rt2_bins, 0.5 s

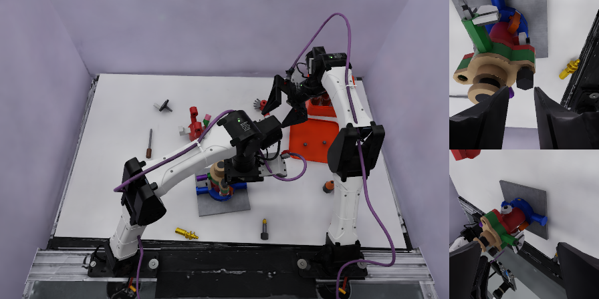R 410 -148 196, 4 66 -75, -6 -75 -66, 81. L 203 -8 194, 5 -7 -100, -100 -2 -5, 27. Camera -166 15 965, 51 0 -86, 0 -100 0

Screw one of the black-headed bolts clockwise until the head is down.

0 128 128 128 128 128 128 15 128 130 114 135 133 130 179
